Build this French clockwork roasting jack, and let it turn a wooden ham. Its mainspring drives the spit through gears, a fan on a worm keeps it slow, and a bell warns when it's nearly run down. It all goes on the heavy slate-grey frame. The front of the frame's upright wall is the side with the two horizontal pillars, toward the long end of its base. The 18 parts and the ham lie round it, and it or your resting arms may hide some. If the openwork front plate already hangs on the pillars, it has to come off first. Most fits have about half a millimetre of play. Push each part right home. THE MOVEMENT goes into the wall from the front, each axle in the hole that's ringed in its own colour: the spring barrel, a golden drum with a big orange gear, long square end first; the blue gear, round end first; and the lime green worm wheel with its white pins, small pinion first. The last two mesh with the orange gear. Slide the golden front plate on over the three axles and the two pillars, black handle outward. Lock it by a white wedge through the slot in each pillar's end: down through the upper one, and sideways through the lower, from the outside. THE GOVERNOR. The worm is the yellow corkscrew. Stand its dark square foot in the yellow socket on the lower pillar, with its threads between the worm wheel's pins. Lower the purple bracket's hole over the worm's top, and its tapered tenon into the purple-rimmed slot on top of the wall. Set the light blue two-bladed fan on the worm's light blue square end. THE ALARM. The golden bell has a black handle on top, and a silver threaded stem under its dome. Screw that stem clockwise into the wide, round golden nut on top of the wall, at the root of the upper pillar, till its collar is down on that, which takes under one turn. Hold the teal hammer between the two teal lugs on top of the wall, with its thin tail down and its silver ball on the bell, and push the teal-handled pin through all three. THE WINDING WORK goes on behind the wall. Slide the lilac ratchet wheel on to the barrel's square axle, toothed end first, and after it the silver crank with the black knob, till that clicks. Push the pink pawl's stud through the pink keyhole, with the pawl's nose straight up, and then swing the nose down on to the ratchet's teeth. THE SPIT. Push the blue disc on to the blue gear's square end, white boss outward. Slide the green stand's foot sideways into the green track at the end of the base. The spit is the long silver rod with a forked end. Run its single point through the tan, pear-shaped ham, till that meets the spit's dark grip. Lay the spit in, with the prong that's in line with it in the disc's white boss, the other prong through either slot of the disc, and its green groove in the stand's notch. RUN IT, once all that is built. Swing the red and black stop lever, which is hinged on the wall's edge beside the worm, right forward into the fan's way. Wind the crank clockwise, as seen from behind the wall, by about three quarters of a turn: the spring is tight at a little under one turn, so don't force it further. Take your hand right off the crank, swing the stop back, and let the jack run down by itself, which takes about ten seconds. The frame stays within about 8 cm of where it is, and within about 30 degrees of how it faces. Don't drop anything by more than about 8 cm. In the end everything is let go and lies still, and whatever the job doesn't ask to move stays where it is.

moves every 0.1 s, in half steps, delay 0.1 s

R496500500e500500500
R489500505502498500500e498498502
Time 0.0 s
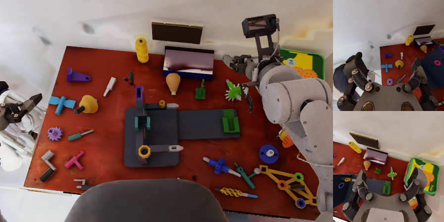C568 R555641353489557581598494517122e608653258 L412637327526529592596502473121e397687225

R475500511506494499500e497494506
R462500516508492497500e495490509
R450502520508490497500e491486513
R440502521512488497500e490484517
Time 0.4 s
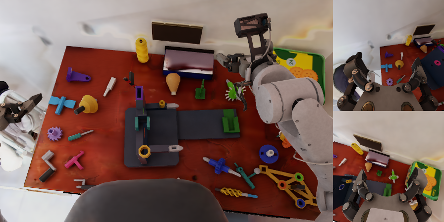C568 R549641355486553583597492521122e607652259 L412637327526529592596502473121e397687225

R432504521513488495500e490482517
R426508522513486495500e488476519
R420508523515486494500e488474519
R422512521517486494500e486470520
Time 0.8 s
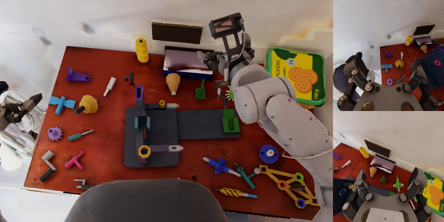C568 R535642360480545587595487529122e605648262 L412637327526529592596502473121e397687225

R419516517517484494500e486468520
R425520516517486492500e486466520
R431524516519486490500e486462520
R437526513521486490500e486460518
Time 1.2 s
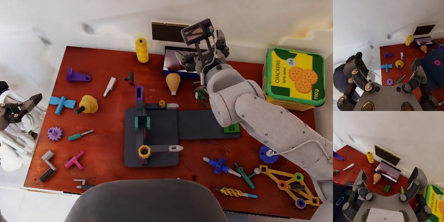C568 R520645364472534590591479536122e603642266 L412637327526529592596502473121e397687225

R451528511521488490500e488458515
R461530510521488488500e487456513
R475530511523490487500e487454511
R489528511523492487500e487454509
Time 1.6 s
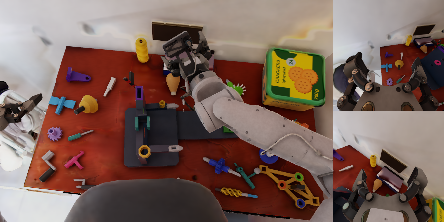C568 R510650366465522591586468540122e600633269 L412637327526529592596502473121e397687225

R503526512523494485500e487454507
R515520512524494483500e489452505
R525516511526494483500e488452501
R538512512526496483500e490452499
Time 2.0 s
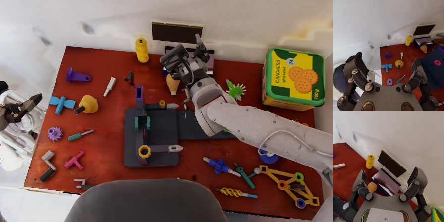C568 R511655368462509592580454538122e598625270 L412637327526529592596502473121e397687225

R545508511524498483500e490454497
R551500509524498483500e491456495
R555494506524498481500e493458493
R559490506522498481500e493460491
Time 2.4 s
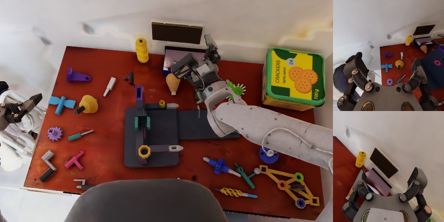C568 R519656369459496591574439530122e596616269 L412637327526529592596502473121e397687225

R557486504520498484500e495462490
R555484502518498484500e495468490
R550484499517500486500e495472492
R544484499515500488500e495476492
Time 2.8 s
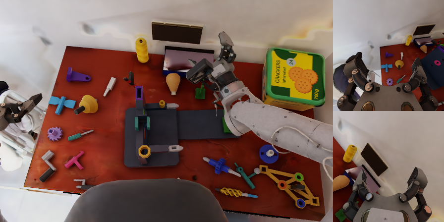C568 R532653369457487589566427521122e595609268 L412637327526529592596502473121e397687225

R534486498513498491500e495480494
R526488499509500493500e498486496
R516494500505500493500e498490496
R506496499e500494498
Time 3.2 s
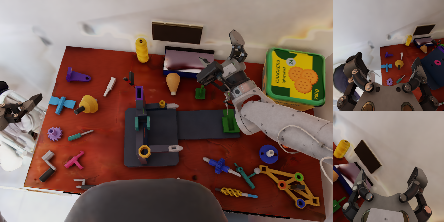C568 R537651369456484588562423517122e595606267 L412637327526529592596502473121e397687225

hold
hold
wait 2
R511506491494502499500
R520512482490506499500
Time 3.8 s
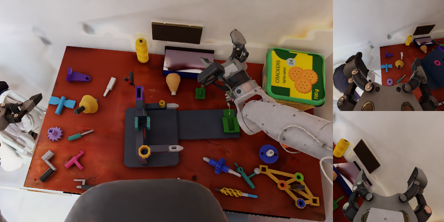C568 R538651369456485588561422517122e595604265 L412637327526529592596502473121e397687225

R537518468484508498490
R548522457477510496490
R548520459479510496493
R546518457479510496490
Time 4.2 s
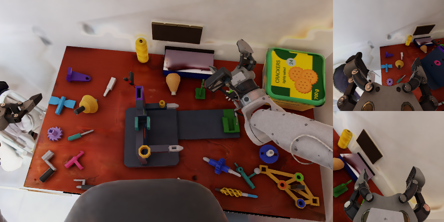C568 R544655362461497592560424523113e598599260 L412637327526529592596502473121e397687225

R549522454477510494491
R553520452477510494494
R553520452477510494491
R551522452479510496492
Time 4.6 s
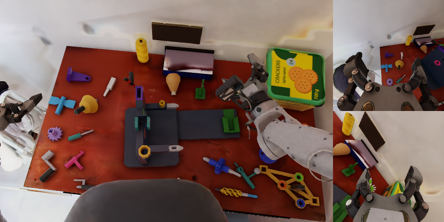C568 R554661353468514594559426531103e601592251 L412637327526529592596502473121e397687225

R551522452479512496495
R551524452477512494491
R551522452477510494491
R551520454477510494494
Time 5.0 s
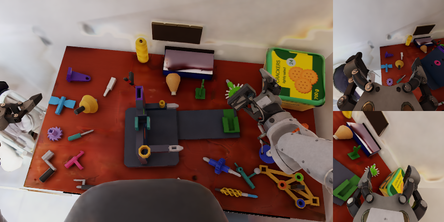C568 R565666343475530592559430539092e602585242 L412637327526529592596502473121e397687225

R553522454477512494491
R551520452477512494492
R551522452477512494494
R551522454477510494491
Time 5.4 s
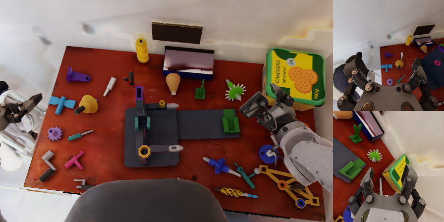C568 R575671334484546587560435546082e600579234 L412637327526529592596502473121e397687225

R551524452477510494491
R553522452477512494494
R553522452477512494491
R553522454477510492492
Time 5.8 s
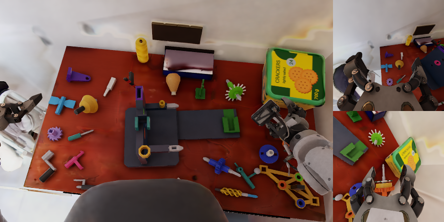C568 R585676324492561579562441552072e596575229 L412637327526529592596502473121e397687225

R553524452477510492494
R553524452477512494491
R553524452477512494492
R553522454479510494494
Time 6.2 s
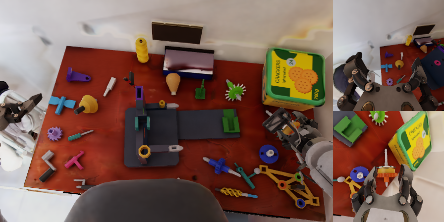C568 R595682314500574567564448557062e592572226 L412637327526529592596502473121e397687225

R533512474487506495500
R528510479489506495491
R529514475486506498492
R531516472486508498495
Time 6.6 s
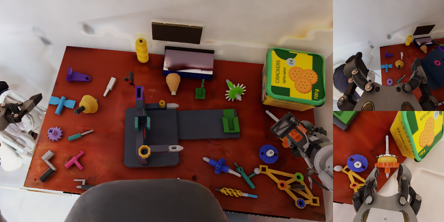C568 R602685308505580559565452559054e590570226 L412637327526529592596502473121e397687225

R528512477490506497500
R520512480492504497500
R517510486492504497500
R513508489494502499500
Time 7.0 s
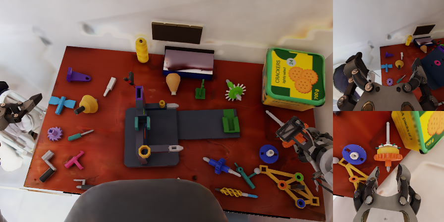C568 R607687304509584553567455560051e589570227 L412637327526529592596502473121e397687225

R511506491494502499500
R511506489494502499500
R511506491496502498500
R513506489496502498500
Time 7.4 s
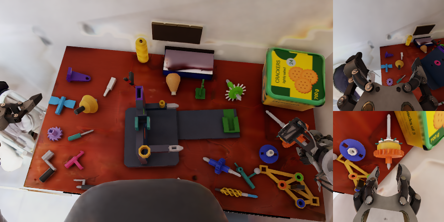C568 R609688302510586550567457560051e588570228 L412637327526529592596502473121e397687225

R507506493
R504502498
hold
hold
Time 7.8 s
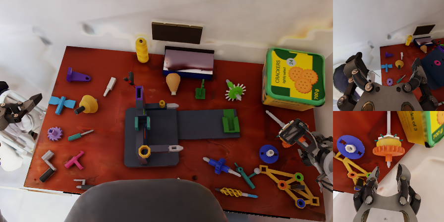C568 R610689301511587548567458561051e588570228 L412637327526529592596502473121e397687225

R503516508
R506528515
R501524510
R499522510498500500494
R499522512500500500494
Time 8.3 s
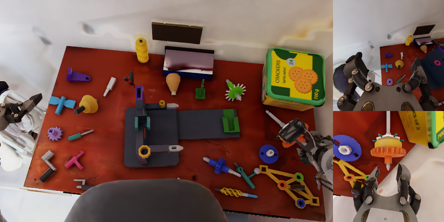C568 R611692303512587548567458561050e590572232 L412637327526529592596502473121e397687225

R501522512
R501518508
R499512508
R499512508500500502494
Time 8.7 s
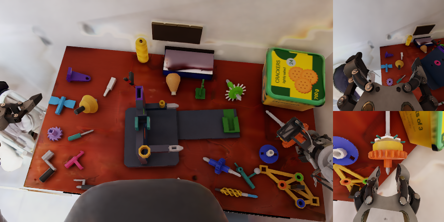C568 R612696304512587548567458560046e592574235 L412637327526529592596502473121e397687225

R499514508500500502494
R499516508
R499512506
R498506504500498500460
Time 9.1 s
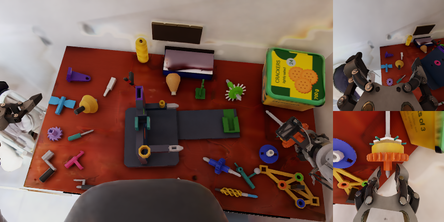C568 R612698306511587548568458561041e593576237 L412637327526529592596502473121e397687225

R498504504500498500460
R498502504500500500473
R498502502500500500478
R498502500500500500478
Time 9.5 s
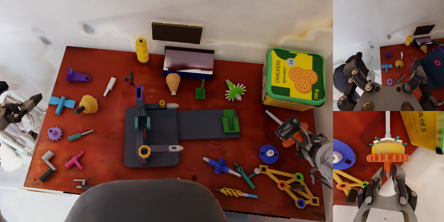C568 R612699306511587548567458561023e593576237 L412637327526529592596502473121e397687225

R498502500500500500478
R498484500
R498468500
R486448500498498502490
R475440497495496507490
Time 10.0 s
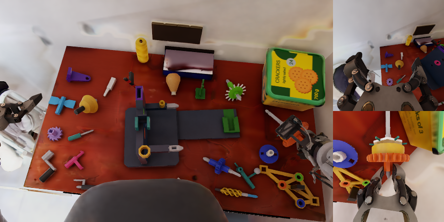C568 R611695306510588547568460562023e592574236 L412637327526529592596502473121e397687225

R455448493489492509490
R443458492485490512490
R443466496487490511490
R443468496487490511490
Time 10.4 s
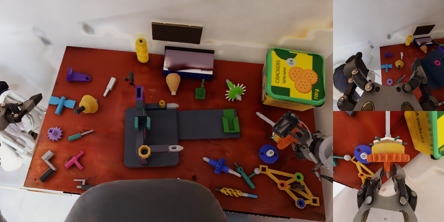C568 R601687303500593538567472569023e586570231 L412637327526529592596502473121e397687225

R437468493485488514490
R441470494487488511490
R441470496487488511490
R435472495485488514490
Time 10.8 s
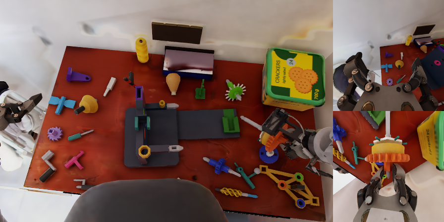C568 R588682301488596526563487576023e582568230 L412637327526529592596502473121e397687225

R443476498489488511490
R443480498489486513490
R435482497488484515490
R446486500491486511490
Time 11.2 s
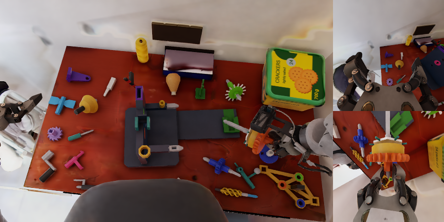C568 R576678299476596515556501583023e580567231 L412637327526529592596502473121e397687225

R444490504493484511490e517510510
R434492505492480515490e530516515
R444494506496484515490
R447498508498484514490
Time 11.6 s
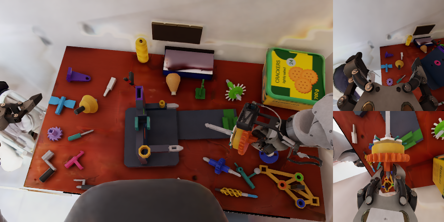C568 R564676300467594506546510588023e583569234 L412637327526529592596502473121e397687225

R435500509498478518490
R449500510500482514490e532524521
R451504511500482514490e541532526
R435506517502476518490
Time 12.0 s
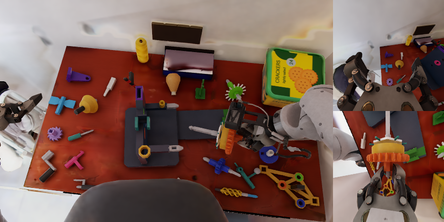C568 R554676301457590500532515593023e587573239 L412637327526529592596502473121e397687225

R449506512502482514490
R449506512500482516490
R441506514500476518490
R451506511500482514490e526542533
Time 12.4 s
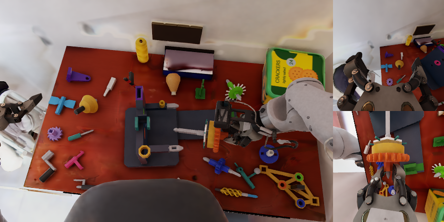C568 R543678304448585494516517597023e592580245 L412637327526529592596502473121e397687225

R459506511501486512490e521538528
R457502511502486514490
R459504509499486512490
R467504508499488508490
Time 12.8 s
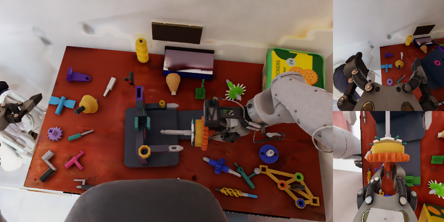C568 R535679306442581488504517598023e596587252 L412637327526529592596502473121e397687225

R479502506501492506490
R480496504501496506490
R482498502
R482498500500498504490
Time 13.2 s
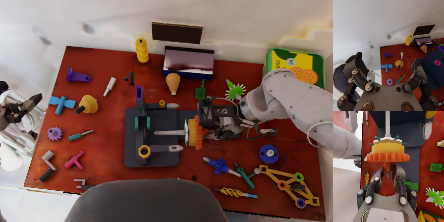C568 R531680307441579485498517598023e599593255 L412637327526529592596502473121e397687225

R482498502
R482498502500498502490
R482498502
R488498501e505512506
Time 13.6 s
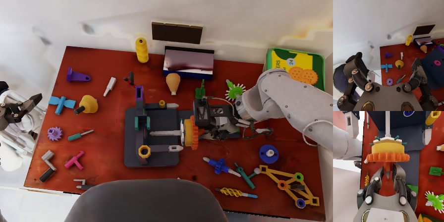C568 R527680307440578484497517598023e598594256 L412637327526529592596502473121e397687225

R494498501e508512503
R496498502
hold
hold
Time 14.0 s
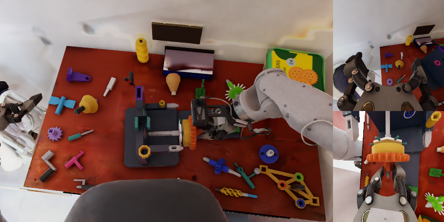C568 R526680307440578484496517598023e598595257 L412637327526529592596502473121e397687225

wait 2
R498496502
R494496505
R494496503
R492498501
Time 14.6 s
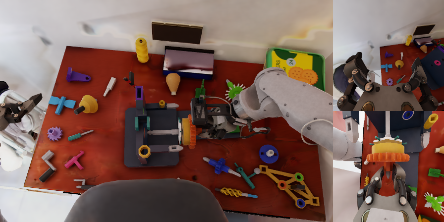C568 R526679308439578484497517598023e598595257 L412637327526529592596502473121e397687225

R488500499
R482500498e499508508
R479502496e499512510
R477502496
